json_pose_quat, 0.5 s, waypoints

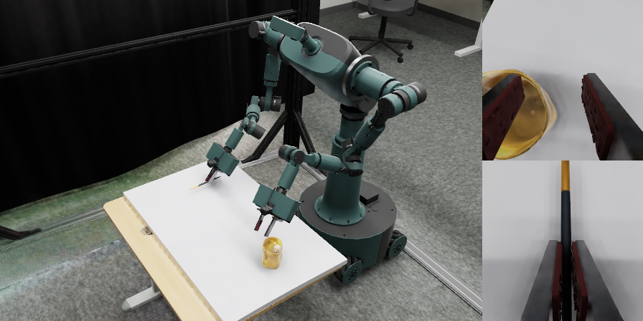R 447 -155 31, 63 0 -77, 1 -100 0, 5. L 503 297 117, 64 17 -75, 23 -97 -3, 35. Camera 1266 1301 1268, -46 -68 -56, -83 56 0
{"right": {"position": [0.447, -0.155, 0.031], "rotation": [0.000, -0.941, -0.005, -0.337], "gripper": 0.005}, "left": {"position": [0.503, 0.297, 0.117], "rotation": [0.054, -0.929, -0.105, -0.351], "gripper": 0.035}}

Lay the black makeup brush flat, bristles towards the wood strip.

{"right": {"position": [0.448, -0.155, 0.031], "gripper": 0.000}, "left": {"position": [0.501, 0.313, 0.114], "rotation": [0.059, -0.920, -0.151, -0.356], "gripper": 0.036}}
